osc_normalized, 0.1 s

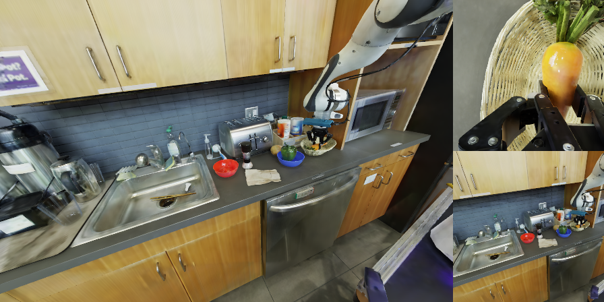R 544 -251 190, -3 9 -100, 99 16 -1, 29. Camera 75 560 600, 82 -37 -43, -46 -88 -12

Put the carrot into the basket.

[0.001, 0.001, 0.005, 0.008, -0.001, -0.004, -0.09]
